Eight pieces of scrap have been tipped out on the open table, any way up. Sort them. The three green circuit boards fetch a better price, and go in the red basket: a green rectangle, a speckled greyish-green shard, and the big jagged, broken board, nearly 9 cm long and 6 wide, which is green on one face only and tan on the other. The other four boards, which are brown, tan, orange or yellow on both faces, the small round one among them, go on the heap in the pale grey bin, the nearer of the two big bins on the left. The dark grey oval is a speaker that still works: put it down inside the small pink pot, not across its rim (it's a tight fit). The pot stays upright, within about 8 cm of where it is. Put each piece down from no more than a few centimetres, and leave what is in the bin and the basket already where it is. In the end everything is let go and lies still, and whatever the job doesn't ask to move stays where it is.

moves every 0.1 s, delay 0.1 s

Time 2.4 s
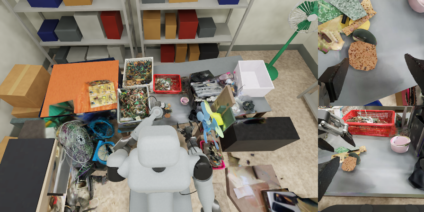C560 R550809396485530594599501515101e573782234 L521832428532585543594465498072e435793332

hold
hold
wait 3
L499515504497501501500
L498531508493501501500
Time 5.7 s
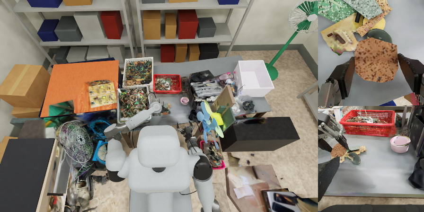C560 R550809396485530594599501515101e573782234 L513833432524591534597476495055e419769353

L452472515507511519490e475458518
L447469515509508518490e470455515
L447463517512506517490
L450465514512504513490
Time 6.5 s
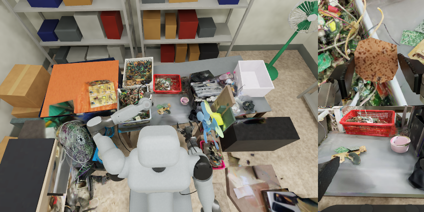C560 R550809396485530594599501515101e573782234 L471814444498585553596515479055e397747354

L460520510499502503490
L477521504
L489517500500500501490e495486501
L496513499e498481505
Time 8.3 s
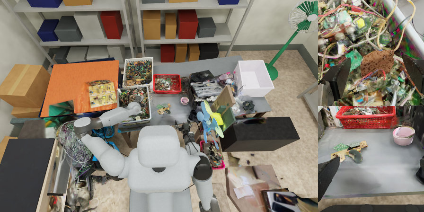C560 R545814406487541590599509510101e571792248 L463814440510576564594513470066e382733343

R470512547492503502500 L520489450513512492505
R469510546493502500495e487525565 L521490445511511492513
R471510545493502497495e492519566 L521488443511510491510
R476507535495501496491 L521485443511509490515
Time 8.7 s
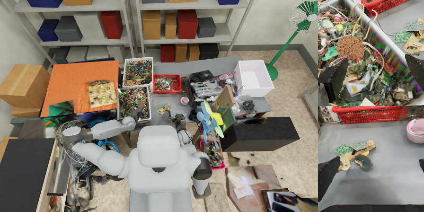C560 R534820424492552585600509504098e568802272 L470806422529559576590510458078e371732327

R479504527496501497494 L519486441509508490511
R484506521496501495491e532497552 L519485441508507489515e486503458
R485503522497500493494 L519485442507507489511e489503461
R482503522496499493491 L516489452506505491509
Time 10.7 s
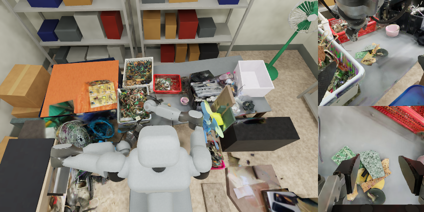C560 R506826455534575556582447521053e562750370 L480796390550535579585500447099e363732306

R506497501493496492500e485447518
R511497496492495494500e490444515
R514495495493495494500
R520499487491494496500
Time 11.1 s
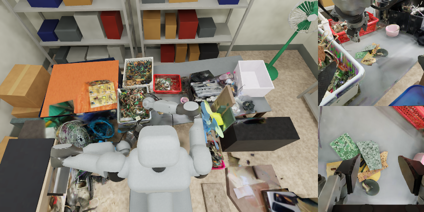C560 R509827452537580548577445533053e559730376 L480796390550535579585500447099e363732306

R521503479489492499500e508447503
R529503476489492501500
R533505475489493502500
R525507480491494501500
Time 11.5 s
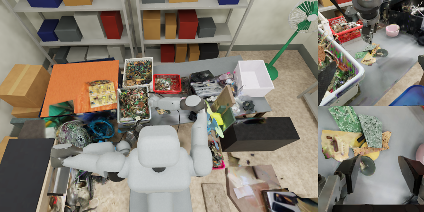C560 R517830441529588537574455550053e562713377 L480796390550535579585500447099e363732306

R516505489494495499500
R507502496497498499500
R504499501
hold
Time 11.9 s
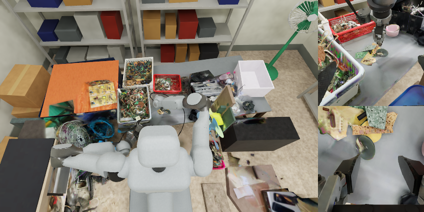C560 R521832438528590533572457555053e563706376 L480796390550535579585500447099e363732306

hold
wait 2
R499515500501496501500
R499531500501493502500
R504540496499495501500
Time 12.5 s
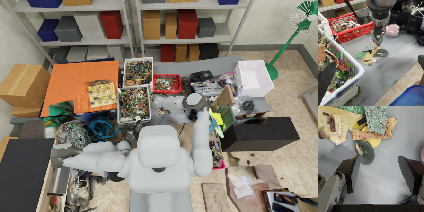C560 R520837440525590536569457559053e563708376 L480796390550535579585500447099e363732306

R506537499499496500500
R505527503
R505521502
R503512502e493503501
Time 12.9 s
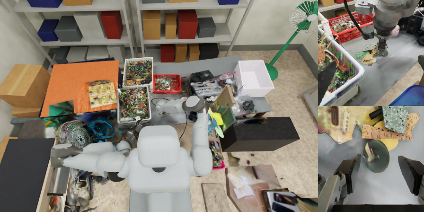C560 R522848440523590536567458561053e562715377 L480796390550535579585500447099e363732306

R502508501e493499501
R501503501
hold
R500500500500500501460
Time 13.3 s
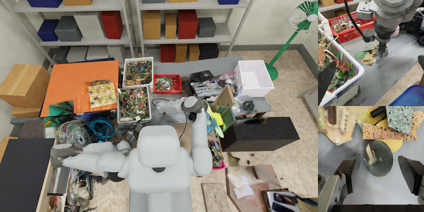C560 R523850440524590536567458561053e561716377 L480796390550535579585500447099e363732306

R500500500500500501460
R501500500501500500460
R501500501501500500467
R500496499500500500467
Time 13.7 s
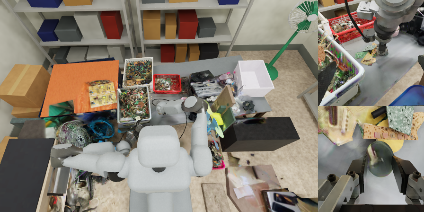C560 R523850440523590537567458561034e561715377 L480796390550535579585500447099e363732306

R499492498500500500467
R496481496
R493472494e501477498
R491469495
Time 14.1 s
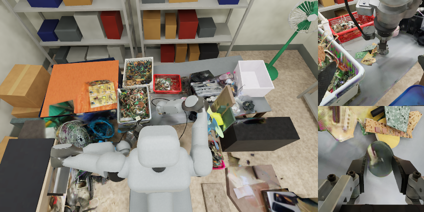C560 R521844438523590536567458561034e562711376 L480796390550535579585500447099e363732306

R492471495
R495484496
R498494499
hold
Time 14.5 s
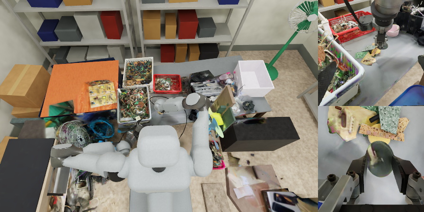C560 R519836437523590537567458561034e562705376 L480796390550535579585500447099e363732306

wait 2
R504498503502506500490
R506497506504511499490
R510497513508516498490
R513498517510519497490
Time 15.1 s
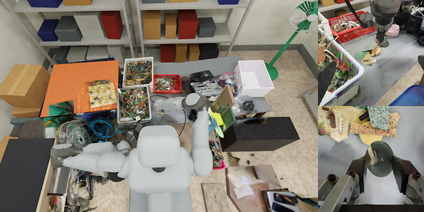C560 R523835440530587538574453548034e560708376 L480796390550535579585500447099e363732306

R519499521511521496490
R521499524512523495490e495537503
R524498524514524496490e499544501
R524502520515525499490
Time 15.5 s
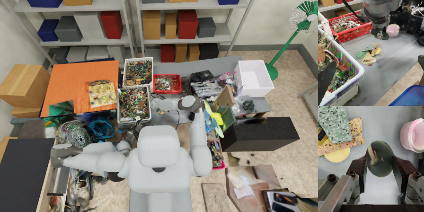C560 R532833449549577541581442512034e556718377 L480796390550535579585500447099e363732306

R527499519516526500490
R526496518517525501490e495532497
R528494517518525503490e502530497
R529498513517526506490
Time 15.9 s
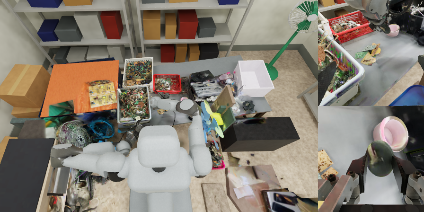C560 R543831457563568538578446468034e554729377 L480796390550535579585500447099e363732306

R531496515518525507490
R531494517519525509490
R532496517518524510490
R535497518519524511490
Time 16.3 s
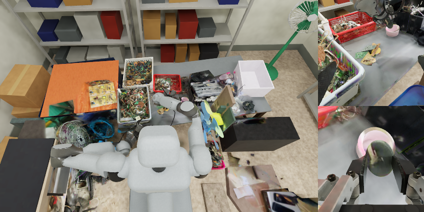C560 R556828463568566533564469430034e555736376 L480796390550535579585500447099e363732306

R530502514517520509490e508515496
R524506511514515507490e507516496
R511508504507508505490
R504503500502502502490
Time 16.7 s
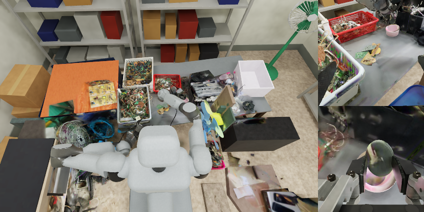C560 R565829468568567531549490413034e557739375 L480796390550535579585500447099e363732306

hold
hold
R500499502
R500499502
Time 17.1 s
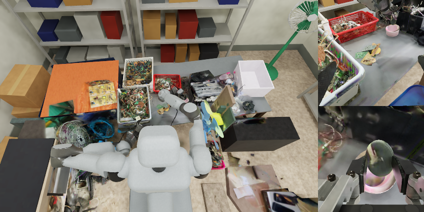C560 R565829468567567531549491413034e558741374 L480796390550535579585500447099e363732306

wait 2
R501511501503501501490
R503523502506501503490
R503530498504500502490
R504527497
R503520499
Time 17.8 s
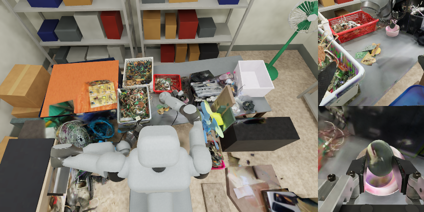C560 R567838469566567535549498413034e558745373 L480796390550535579585500447099e363732306

R502517499
R502514499
R501511499
R500506499499500500514
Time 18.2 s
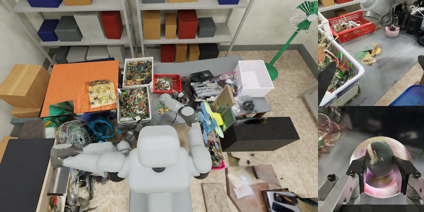C560 R567843469566567535549498413034e555749372 L480796390550535579585500447099e363732306

R499503498499500500508
R499502498500500500506
R499502498
R499502498
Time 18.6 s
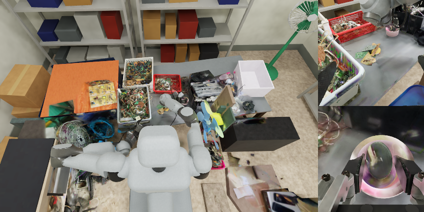C560 R567843469566567535549498413041e554750372 L480796390550535579585500447099e363732306

R501502499
R501502499
R501502499
R499502498
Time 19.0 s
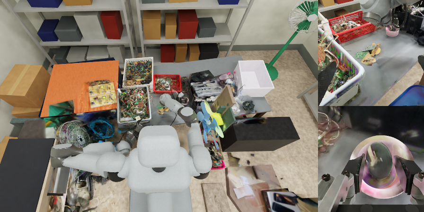C560 R567843469566567535549498413041e554750372 L480796390550535579585500447099e363732306

R499502498
R499502499
R500502499
R500502499
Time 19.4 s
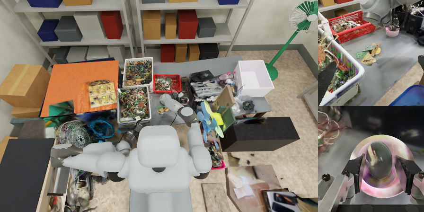C560 R568843469566567535549498413041e554750371 L480796390550535579585500447099e363732306

R499502499
R499502499
R499502499
R498501498
R499501499
hold
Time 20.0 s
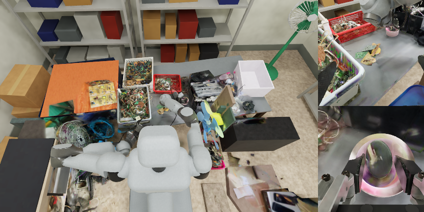C560 R567844469566567535549498413041e554750371 L480796390550535579585500447099e363732306

hold
hold
hold
R499494499
R498489499499499500500
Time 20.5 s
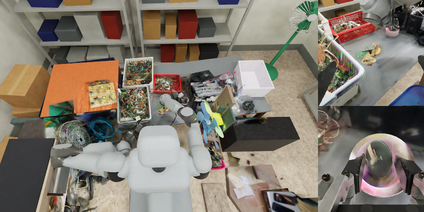C560 R567844468566567535549497413041e555749372 L480796390550535579585500447099e363732306

R492480501495494498500
R488475502491490495500
R481477503488484494500
R478483503485481493500
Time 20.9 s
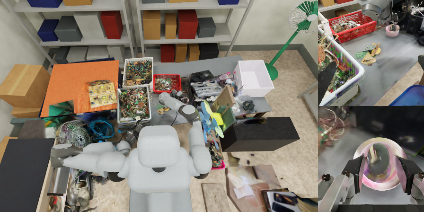C560 R562836469564568536560484422041e557743374 L480796390550535579585500447099e363732306

R479489503484480492500
R478491504484480492500
R476494503484480493500
R476494503485481494500e495497501
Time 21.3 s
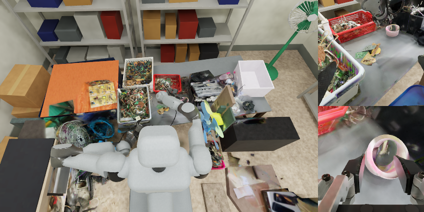C560 R553834469561571536577460450041e555739375 L480796390550535579585500447099e363732306

R475495503486481496500e498497501
R471498500485482499500
R467495499484481502500
R464492499485481506500
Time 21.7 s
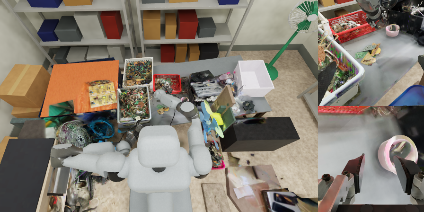C560 R541834469552578535585450485041e554735376 L480796390550535579585500447099e363732306

R468492497487485511505
R472494495488488515505
R481494495492491515509
R494491499496493510506
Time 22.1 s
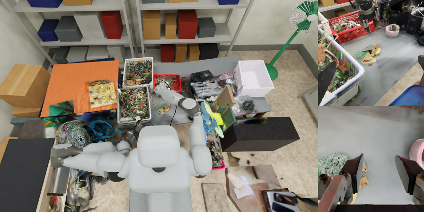C560 R527832467528591529594468510047e557725377 L480796390550535579585500447099e363732306

R496498496496495510509
R496497497497494509506
R495499494496494510509
R498499495496494510507
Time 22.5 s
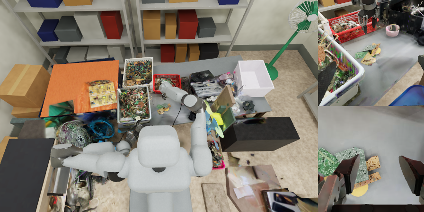C560 R523833464509597524597486519057e560715377 L480796390550535579585500447099e363732306

R498499496497493511509
R497499495498492511506e522496498
R495501493499490511507e524500497
R490502493500488511505
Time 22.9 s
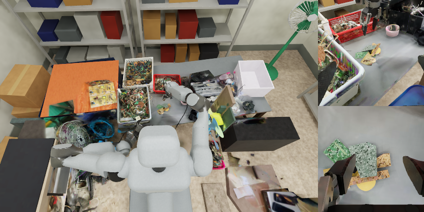C560 R521833462490597521595502532066e564710376 L480796390550535579585500447099e363732306

R488502494502487507500
R490503496503488503500
R493502497502493501500
hold
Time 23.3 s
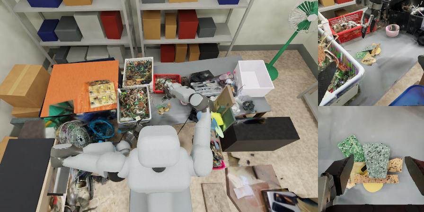C560 R516834460480596522588507547069e567711376 L480796390550535579585500447099e363732306

hold
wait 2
R500515501496490499500
R498531501493480499500
R502538504494483498500
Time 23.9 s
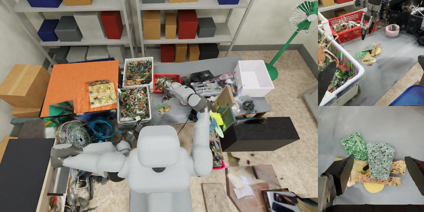C560 R514839459477596513579511560069e562718376 L480796390550535579585500447099e363732306

R505536506496488498500
R504526506499494499500
R504520506
R502511502
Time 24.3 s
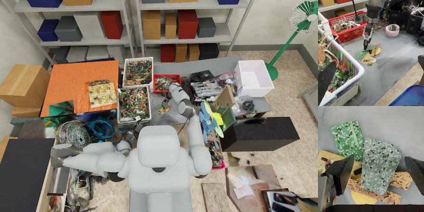C560 R515850460477597507572512568069e551734376 L480796390550535579585500447099e363732306

R499508500
R499504500
hold
R500501499500500500460
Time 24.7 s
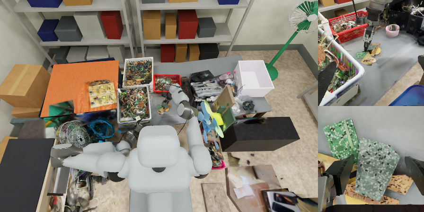C560 R515852460478597507572512568069e550737375 L480796390550535579585500447099e363732306

R499501499500500500460
R500500500500500500460
R500500500499500501460
R500496500499500501460
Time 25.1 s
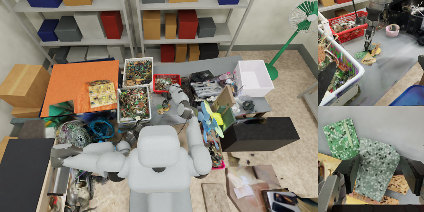C560 R515852460477597507572512569055e550736375 L480796390550535579585500447099e363732306

R501493501500501500460e506490502
R502480502
R502470503
R501466503
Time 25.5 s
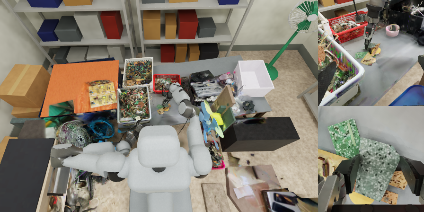C560 R516846461477597507572512568055e553731376 L480796390550535579585500447099e363732306

R500469502
R500483500
R500494500
hold
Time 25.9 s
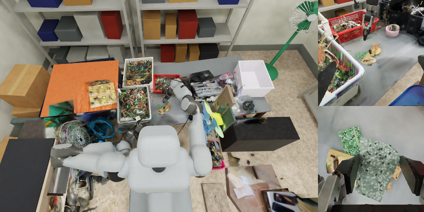C560 R516838461477597507572512568055e555723377 L480796390550535579585500447099e363732306

hold
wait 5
R499493506504500501490
R498487512508501503490
R494482531513504504490
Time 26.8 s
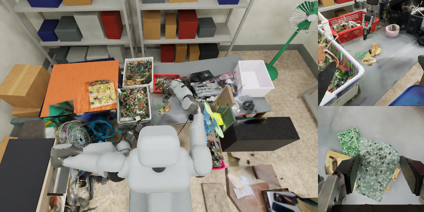C560 R516835464476596513573509568055e557721377 L480796390550535579585500447099e363732306

R490481547517506505490
R485483555519508503490
R487486557518511501490
R484491552518512503490
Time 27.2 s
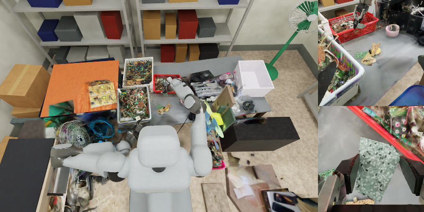C560 R513828487476588541581494559055e559722377 L480796390550535579585500447099e363732306

R485494550520513505490e490533498
R493503538519512507490e501535496
R492508528517511511490
R498516518516508510490
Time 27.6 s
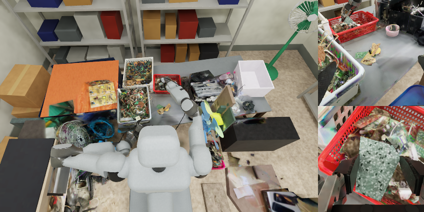C560 R509825506478569569591488541055e555734376 L480796390550535579585500447099e363732306

R500520512516507509490
R499523503512504506490
R499522498509503504490
R500512500506502501490
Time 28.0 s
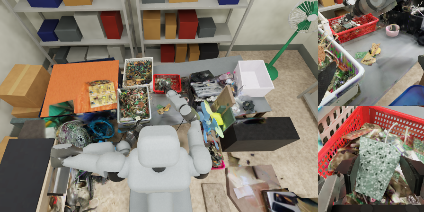C560 R509831509478552583594490532054e554746373 L480796390550535579585500447099e363732306

R500509499
R499504499500499500514
R499504499500499500513e502507497
R499503499500500500511
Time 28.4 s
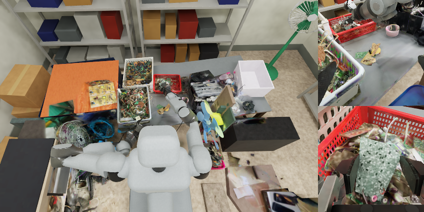C560 R509833509478550584594488532063e552749372 L480796390550535579585500447099e363732306

R500503499
R501502499
R500502499
R500502499
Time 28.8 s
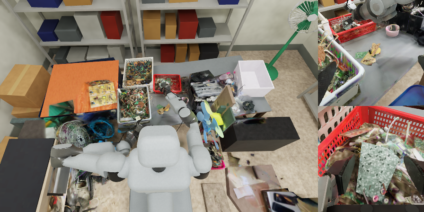C560 R509833509478550584594489531066e552751371 L480796390550535579585500447099e363732306

R500502499
R500502499
R500502499
R500502499
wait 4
R500495497494496499500
R500489494489492498500
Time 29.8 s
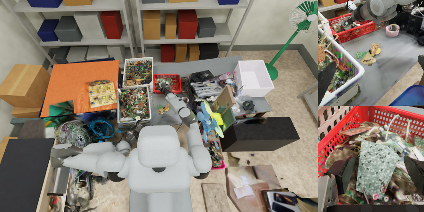C560 R508836507476554581594491534066e554748372 L480796390550535579585500447099e363732306

R504481494487489495500
R503485490485487493500
R503491482484487491500
R506493478484487489500
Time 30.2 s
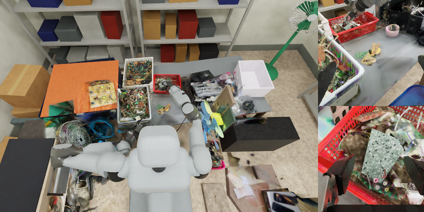C560 R510832501469573561585493552066e557738375 L480796390550535579585500447099e363732306

R507493467484488486511
R511493459484491482511
R509495450484494483517
R506498447486496485512e511464502
